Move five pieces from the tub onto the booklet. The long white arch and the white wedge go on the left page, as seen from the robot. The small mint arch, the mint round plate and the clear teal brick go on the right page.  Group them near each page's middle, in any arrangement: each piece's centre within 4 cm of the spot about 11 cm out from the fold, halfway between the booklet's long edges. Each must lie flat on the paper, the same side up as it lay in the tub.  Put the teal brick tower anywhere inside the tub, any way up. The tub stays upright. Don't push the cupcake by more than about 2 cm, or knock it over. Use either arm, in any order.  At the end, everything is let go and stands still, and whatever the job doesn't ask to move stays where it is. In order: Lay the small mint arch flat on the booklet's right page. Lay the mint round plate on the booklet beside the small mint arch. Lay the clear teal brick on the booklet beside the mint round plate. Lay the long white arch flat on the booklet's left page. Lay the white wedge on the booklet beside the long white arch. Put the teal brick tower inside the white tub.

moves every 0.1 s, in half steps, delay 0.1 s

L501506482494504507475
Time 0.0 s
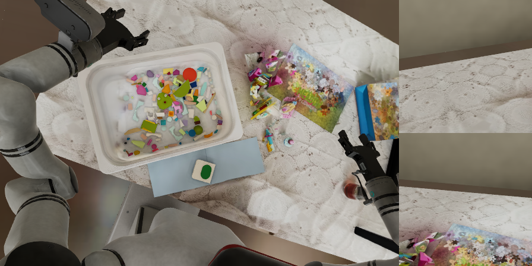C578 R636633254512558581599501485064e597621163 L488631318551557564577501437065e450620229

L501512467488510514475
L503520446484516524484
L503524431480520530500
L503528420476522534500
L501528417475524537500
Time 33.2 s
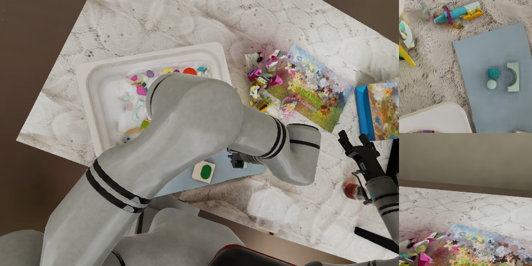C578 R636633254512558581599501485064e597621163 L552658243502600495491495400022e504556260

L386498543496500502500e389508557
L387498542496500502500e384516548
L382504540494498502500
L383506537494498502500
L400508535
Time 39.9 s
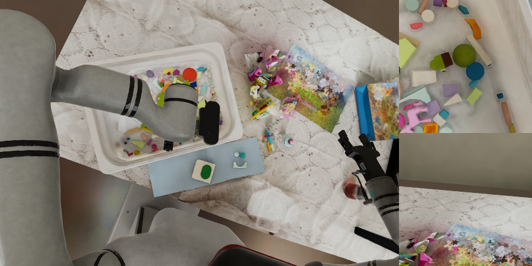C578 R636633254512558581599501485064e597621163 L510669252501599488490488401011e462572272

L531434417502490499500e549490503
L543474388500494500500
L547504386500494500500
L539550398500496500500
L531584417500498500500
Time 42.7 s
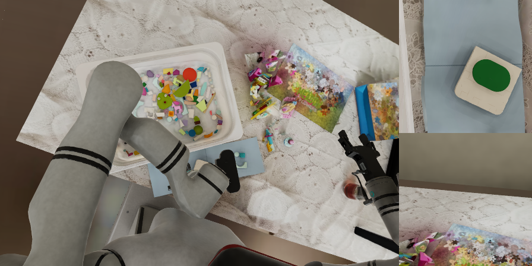C578 R636633254512558581599501485064e597621163 L523673221503599489517488402020e481588265

L495434539501454506500e482478514
L497454547501450506500e478488510
L495468544501450506500
L495480550501448506500
L496486552500450504500
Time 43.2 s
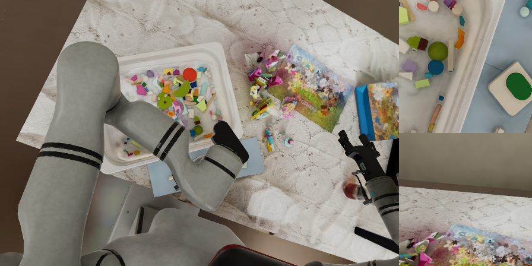C578 R636633254512558581599501485064e597621163 L523659231503599490557490419020e478583268

L495492554498450505500
L495496554499448507500
L495500554501448506500
L496500552500450504500e480510500
L497504554498448505500e483514496
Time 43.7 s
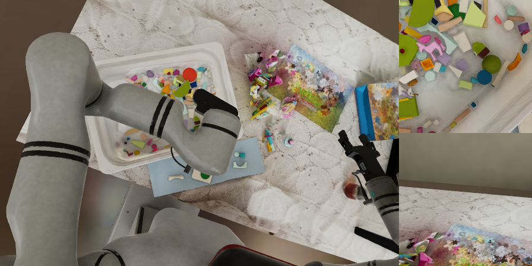C578 R636633254512558581599501485064e597621163 L523658244503600491589493454020e472581270

L498508551498448505500
L500514546500450504500
L498518545501450506500
L500528539498450505500
L504536533498450505500
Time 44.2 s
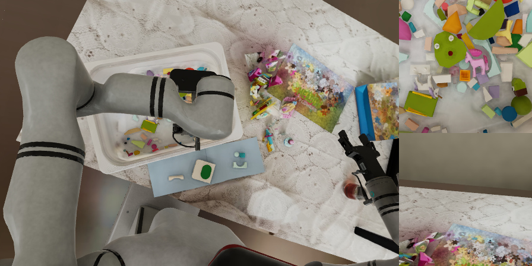C578 R636633254512558581599501485064e597621163 L522661257502600491600498501020e469584269

L502550521500456504500
L502558510499464503500
L502552499499476503500
L500542496499484503500e504534483
L502522495500494500500e502524488
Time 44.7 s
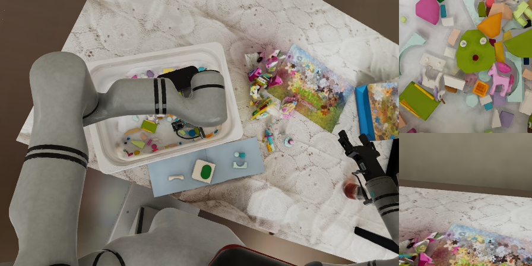C578 R636633254512558581599501485064e597621163 L523673262502600492594501533020e469590266

L500508496
hold
hold
hold
L499502503
L499506507
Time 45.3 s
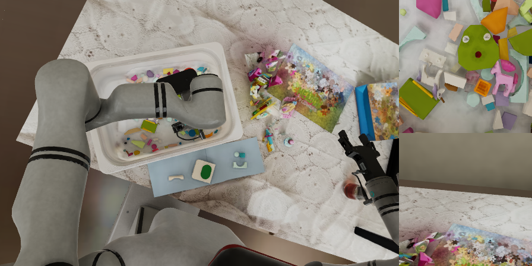C578 R636633254512558581599501485064e597621163 L523675261502600492594501535020e469593265

L496510511
L496510511
L495510509
L495510509500498500500
L496512506
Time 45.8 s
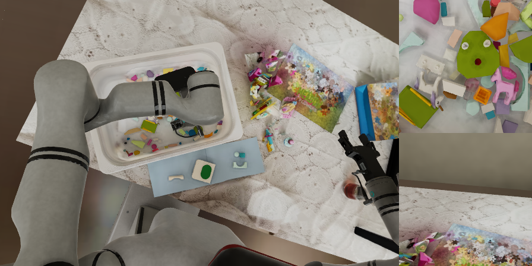C578 R636633254512558581599501485064e597621163 L522677263502600492594501535020e469594265

L496512506
L498514505
L499514503
L500514500
L500514500
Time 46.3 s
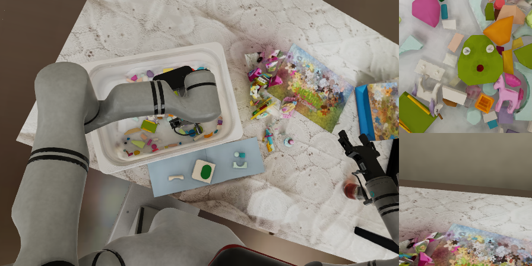C578 R636633254512558581599501485064e597621163 L522680264502600492593501536020e468595264

L498514501
L500514500
L500512500
L500510500
L500506496
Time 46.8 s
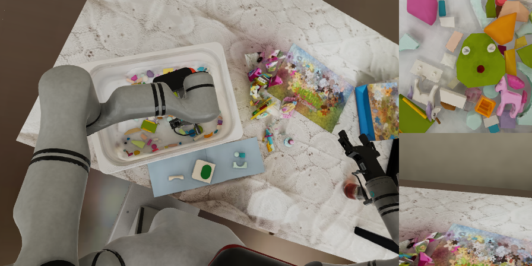C578 R636633254512558581599501485064e597621163 L522683264502600492593501536020e469596263

L501502493
L502500495
hold
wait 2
L499502498500500500495
L499504498500500500495
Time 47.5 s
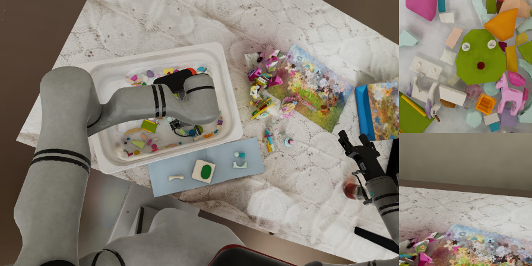C578 R636633254512558581599501485064e597621163 L522683263502600491593501536019e469596263

L500502500500500500494
L500500500500500500494
L500500500500500500495
L500500500500500500495
L500500500500500500495
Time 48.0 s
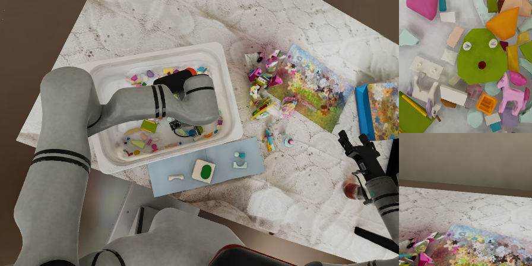C578 R636633254512558581599501485064e597621163 L522684263502600491593501536011e469597263

L501500502500500500495
L501500502500500500495
L500500500500500500507
hold
hold
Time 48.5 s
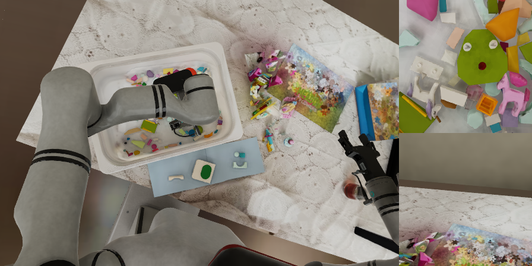C578 R636633254512558581599501485064e597621163 L522684263502600492593501536010e469596263

L502496499
L504492500
L503470503
L502450506
L499424507
L496404506
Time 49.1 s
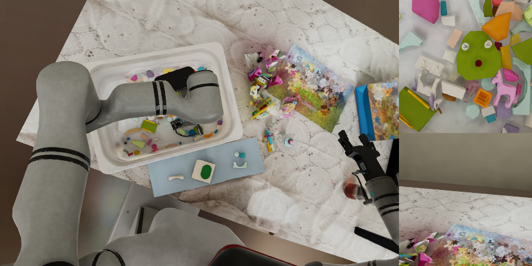C578 R636633254512558581599501485064e597621163 L522676263502600491593502536010e469594265

L494400476
L490406446
L485442411e509508496
L484476393e518530486
L486508382
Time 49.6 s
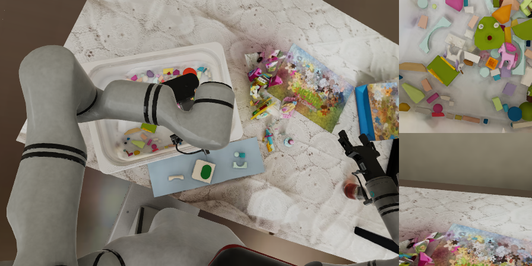C578 R636633254512558581599501485064e597621163 L520656250502600492593501537010e469589267

L487526386
L490562413
L495594437
L499594468
L503582486
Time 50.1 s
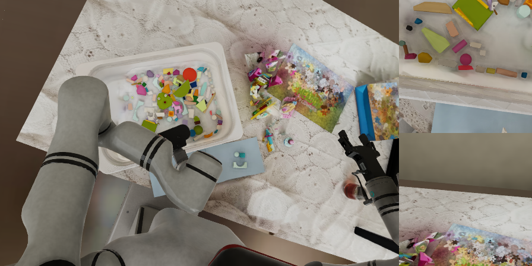C578 R636633254512558581599501485064e597621163 L517671228501600492593501536010e472600260

L502562499
L501546497
L502528499
L502518499
L502510499
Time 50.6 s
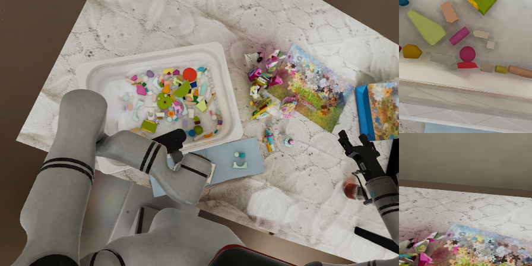C578 R636633254512558581599501485064e597621163 L517683227502600492593501536010e469605256

L500504500
hold
hold
hold
R488514497493496499464 L501500502500500500514
R476526495484490498464 L501500502500500500510
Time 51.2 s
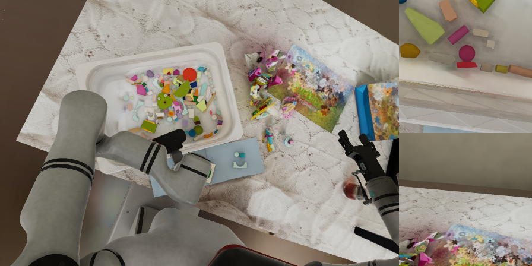C578 R636633254511559580599500486059e598620163 L517684227502600491593501536012e468606256

R462544493472484497476 L500500500500500500506
R454554489468482496494
R446562486463478496500
R443566485458476494500e530482529
R442568486458476494500e527482538 L500478500
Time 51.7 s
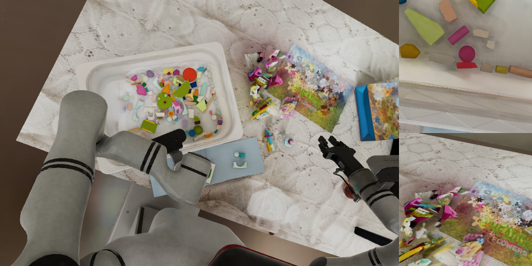C578 R624647251501578562600497502030e602618167 L517684227502600491593501536020e469605256

R443566485458476494500 L500454500
R443566485458476494500 L498426505
R442566488460476493500 L493408509
R448558490465480495500 L471406530
R451548493469482498500 L451410547
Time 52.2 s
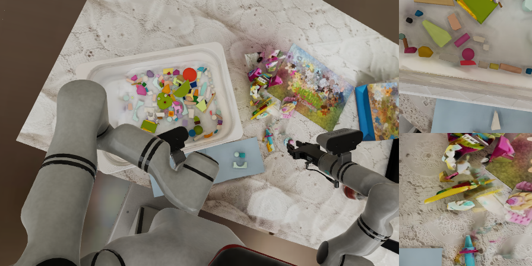C578 R609665246496596528597497525030e605614179 L516668228502600491593501536020e469600260

R465534495478486499500 L425440569
R475522498486490497500 L415466580503500503500
R488512498493496499500e508490509 L406484584502496506500
R496504502e513492501 L408492584
R505498502 L406496584
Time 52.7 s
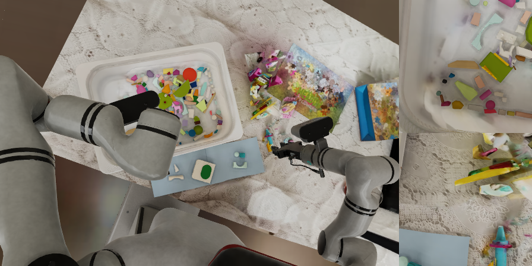C578 R602672245495599513594500533030e604612187 L498656246501600492594502534020e449590264

L405496583501494502500
L415496571501494502500
L428498560
L451498543
L465498530
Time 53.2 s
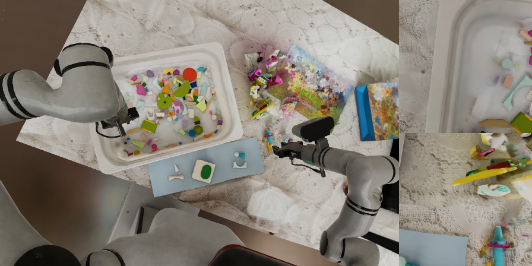C578 R602672245495599513594500533030e605612187 L478655264500600492594502535020e428582257

L484500513
Re509496496 L493500505
Re509496496
hold
hold
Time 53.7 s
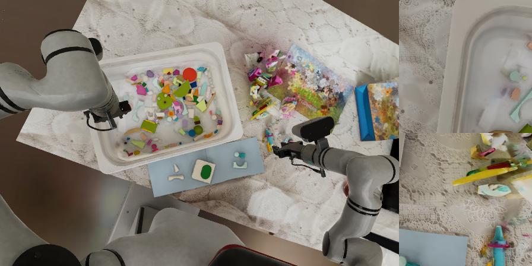C578 R602672245495599513594500533030e606611187 L475655267500600492593503536020e426580255

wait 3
R499504503
R498508505
R496510506
R497510508
R497510508
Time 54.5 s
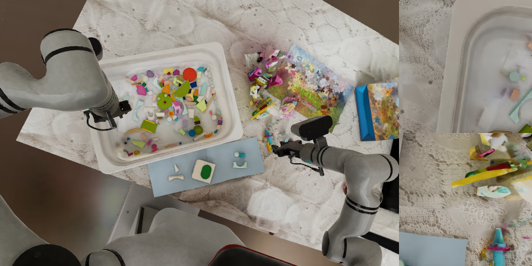C578 R602673246495599513594500533030e606611187 L475655267500600492593502536020e426580255

R497510508
R494510507
R494510507
R496510506
R497510508
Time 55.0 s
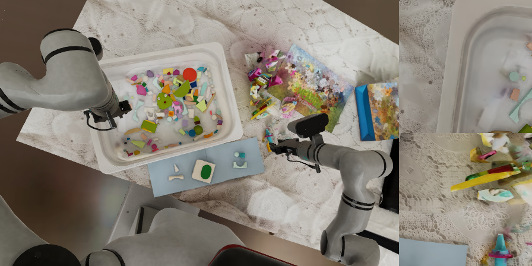C578 R601676248495599513594500533030e605611188 L475655267500600492593502536020e426580255

R496512506
R496512506
R497512503
R497512503
R497512503
